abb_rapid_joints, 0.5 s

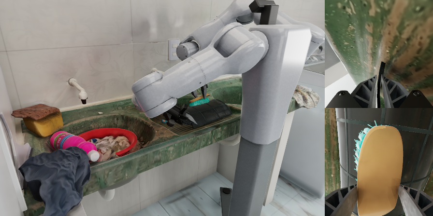R joints 30 -96 -51 -81 74 38 62, 343 0 80, -24 -18 -95, 95 15 -27, 47. L joints -119 27 145 -93 142 -42 86, 224 138 21, -49 -74 -47, 60 10 -79, 6. Camera -433 753 454, 77 -51 -38, -55 -83 0
T_ROB_R: MoveAbsJ [29.6,-95.8,-51.4,-81.4,73.5,37.6,61.9], vmax, fine, tool0;
T_ROB_R: g_MoveTo 47.1;
T_ROB_L: MoveAbsJ [-118.9,27.4,145.4,-93.3,142.1,-42.3,85.5], vmax, fine, tool0;
T_ROB_L: g_MoveTo 6.0;

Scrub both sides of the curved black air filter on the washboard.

T_ROB_R: MoveAbsJ [27.2,-97.9,-48.4,-77.6,76.1,38.4,61.5], vmax, fine, tool0;
T_ROB_R: g_MoveTo 12.4;
T_ROB_L: g_MoveTo 0.0;
